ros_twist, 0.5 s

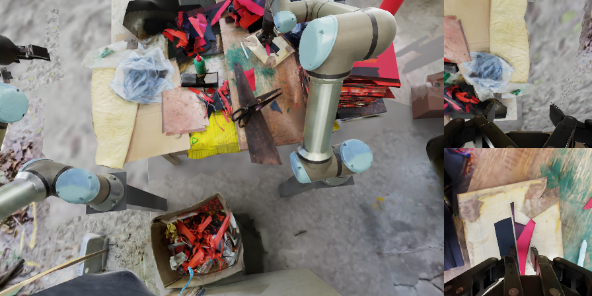R 642 -302 26, -2 0 -100, -36 93 0, 27. L 369 521 408, 45 1 -89, 1 100 2, 87. Camera -164 -9 1043, 28 -2 -96, -11 -99 -1

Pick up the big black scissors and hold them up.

right_twist: {linear: {x: -0.001, y: 0.001, z: 0.064}, angular: {x: 0.00, y: 0.00, z: 0.00}}
right_gripper: {position: 0.034}
left_twist: {linear: {x: -0.031, y: -0.256, z: -0.088}, angular: {x: 0.02, y: 0.06, z: -0.43}}
left_gripper: {position: 0.083}
